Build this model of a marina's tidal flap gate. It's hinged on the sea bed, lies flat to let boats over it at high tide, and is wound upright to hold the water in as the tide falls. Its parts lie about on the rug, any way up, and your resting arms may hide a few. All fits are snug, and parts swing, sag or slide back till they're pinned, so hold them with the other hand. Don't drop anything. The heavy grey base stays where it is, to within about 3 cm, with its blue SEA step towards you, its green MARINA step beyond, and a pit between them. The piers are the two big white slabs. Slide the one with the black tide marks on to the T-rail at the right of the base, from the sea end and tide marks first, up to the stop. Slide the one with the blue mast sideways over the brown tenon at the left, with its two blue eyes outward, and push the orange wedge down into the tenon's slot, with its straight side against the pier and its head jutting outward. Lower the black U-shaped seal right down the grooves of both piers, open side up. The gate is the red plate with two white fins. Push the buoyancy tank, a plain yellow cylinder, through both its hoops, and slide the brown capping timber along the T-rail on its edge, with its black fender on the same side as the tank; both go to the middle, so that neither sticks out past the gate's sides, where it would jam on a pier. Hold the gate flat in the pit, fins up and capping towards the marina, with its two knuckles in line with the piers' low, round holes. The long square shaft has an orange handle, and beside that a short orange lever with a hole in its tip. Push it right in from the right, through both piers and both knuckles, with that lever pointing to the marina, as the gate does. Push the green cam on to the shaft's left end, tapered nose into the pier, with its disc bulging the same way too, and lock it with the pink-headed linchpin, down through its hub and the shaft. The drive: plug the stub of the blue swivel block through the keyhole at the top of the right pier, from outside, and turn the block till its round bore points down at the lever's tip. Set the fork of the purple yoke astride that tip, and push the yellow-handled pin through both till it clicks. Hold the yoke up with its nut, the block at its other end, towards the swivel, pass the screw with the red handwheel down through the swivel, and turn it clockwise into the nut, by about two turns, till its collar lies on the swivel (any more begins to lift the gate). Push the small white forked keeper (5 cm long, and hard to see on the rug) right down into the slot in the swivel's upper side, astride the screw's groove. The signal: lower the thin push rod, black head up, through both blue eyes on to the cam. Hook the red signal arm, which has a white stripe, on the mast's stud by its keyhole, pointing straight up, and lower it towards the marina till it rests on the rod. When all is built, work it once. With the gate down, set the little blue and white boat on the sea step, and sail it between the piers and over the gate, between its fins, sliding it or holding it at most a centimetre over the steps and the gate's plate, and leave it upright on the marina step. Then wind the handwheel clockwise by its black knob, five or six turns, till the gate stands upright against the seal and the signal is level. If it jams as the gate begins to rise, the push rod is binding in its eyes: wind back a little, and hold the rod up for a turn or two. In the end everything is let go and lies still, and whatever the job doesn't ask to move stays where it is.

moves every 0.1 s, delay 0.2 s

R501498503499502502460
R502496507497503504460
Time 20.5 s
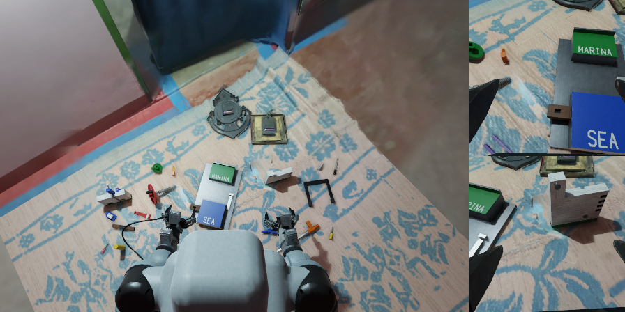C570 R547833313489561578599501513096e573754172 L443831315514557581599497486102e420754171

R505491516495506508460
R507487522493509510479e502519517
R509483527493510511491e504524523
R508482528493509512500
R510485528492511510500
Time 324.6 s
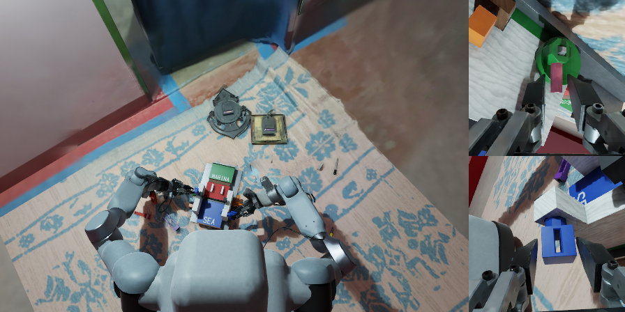C570 R497849306419550468517572568039e589777252 L448872341576565499469539587021e387761274

R528486510501502499500e532478508 L483468502502500501529
R530492505502502497500 L485466501502500502529
R519494500 L492472500502501501519
R520499498502505498500e522484489 L487479499503501503505
R526503495503509496500e528480478 L478482498503500506500
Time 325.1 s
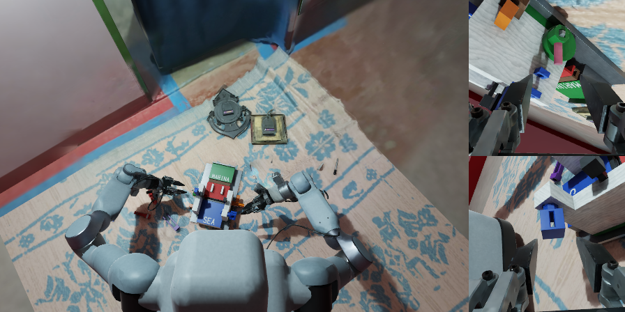C570 R509843310419551471520571568039e600770252 L438858341574567500467536587048e377753269

R528507489501507494500 L476484498503500506500
R521505489502508496500 L476489497504500506500
R523505492503510496500 L472495496504500508500
R528508488503510495500e520479470 L466498495504500509500
R517504492502506497500e516482484 L482497498503500505500
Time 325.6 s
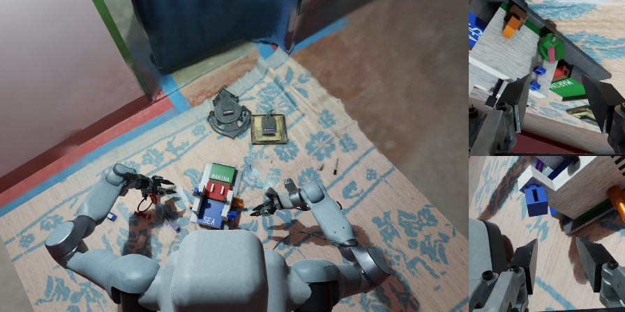C570 R522846307420558487537565566039e609763242 L424853339564577504462527589049e368744263

R517505491502506496500 L482498497503500505500
R519506491503509495500 L474499496504500507500
R527509487502510494500 L464499495504499509500
R517504492501506497500 L479499497502500506500
R517504492502507497500e511481487 L482499497502500506500
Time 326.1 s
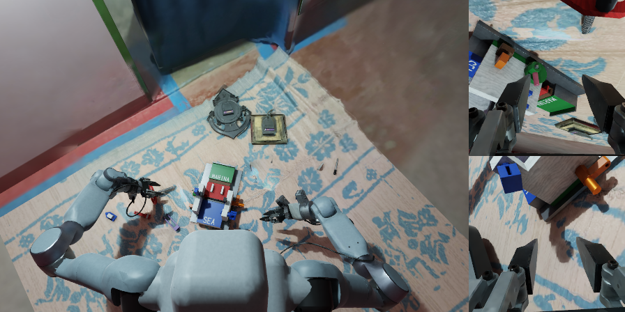C570 R534850303425566503553558562039e617753229 L407853337552585510458515589049e363736257

R523505494504510495500e513476483 L474500497504500507500
R529510486502510494500 L465501495504500509500e491480493
R514504490501506497500 L481501496502500505500e495486499
R519506491502507496500 L487507498502500504500
R527507492504511495500 L482514499503500505500
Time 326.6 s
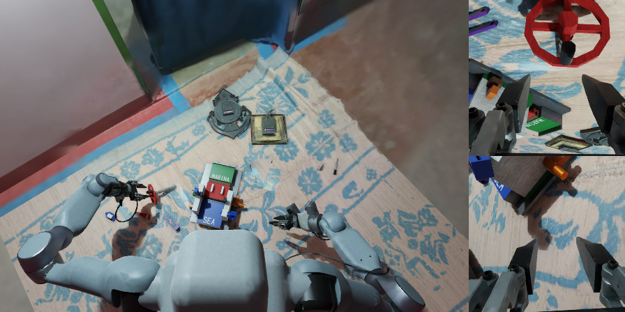C570 R543854300431570515565552556039e621745220 L395854335541590514456507589049e360730254

R528509487502510494500 L480515496502500505500
R526508488502510495500 L486514498501500504500
R529507490503512494500 L493513500
R527509488502510494500 L497511500501500501500
R525508488503510495500 L497506499
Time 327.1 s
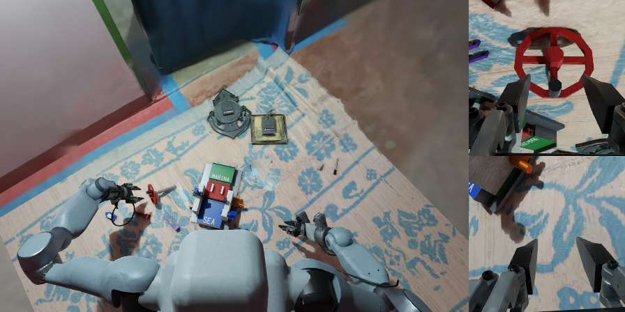C570 R558858296443575533580541544039e622738211 L388861334535592517456501590049e360730254

R530508490504512494500 Le499495505
R526509487502510495500 Le499494506
R526508489502511495500 L500499502
R532509491503513494500 L501498502
R527509488502510495500 L501499502
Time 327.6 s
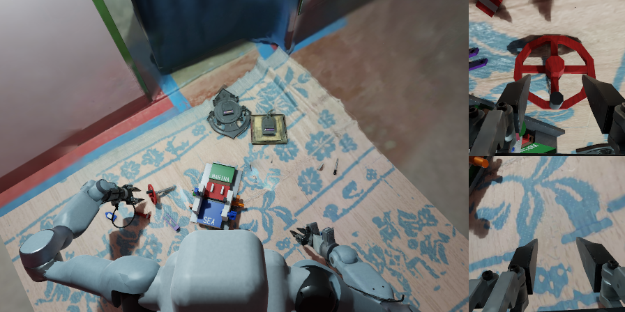C570 R572862292459578548591530530039e620733202 L387863334534593517456500590049e360730256

R528509489503510494500 L501499502
R532509490504513493500 L501499502
R527509488502511495500 L501499502
R528509488502510495500 L501499502
R534509491504512493500 L501499501e500495505
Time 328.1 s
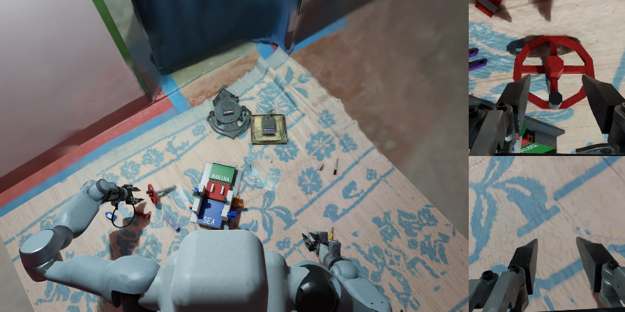C570 R587867286479578559598519510039e614734192 L387862334534593517456500590049e360729256

R528510488503511494500 Le499494505
R527510488502511494500
R532509490503512493500
R528508490503510495500
R524507492502509496500
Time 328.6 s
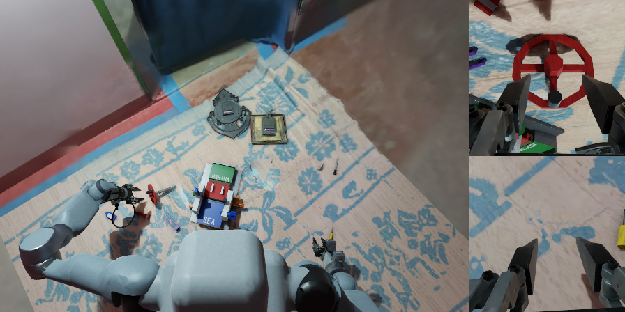C570 R601872282499575566599509491039e608737186 L387862334534592517456500590049e360729257

R523505495502508495500
R518504496502506496500
R515504496502505497500
R513503497502504498500
R509502498501503498500
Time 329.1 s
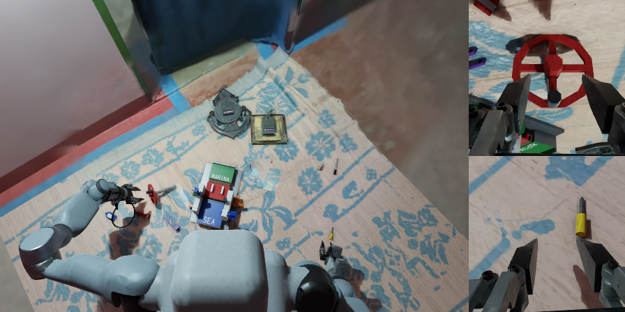C570 R611875278513572568598503478039e602741182 L387862334534592517456500590049e360728257

R508501499500503498500 Le500496505
R508501499501503498500 Le500496505
R508501499501502499500
R508501498501502499500
R508500500501502498500e494504497
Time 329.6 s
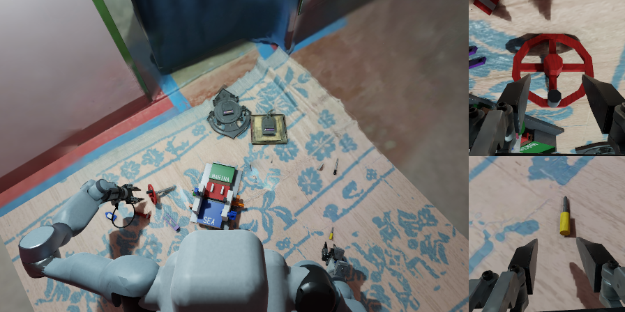C570 R614876277518571568597501474039e600743181 L387862334534592517456500590049e360727258

R504500500
R503500500
R502499501
R502499501
R501499501
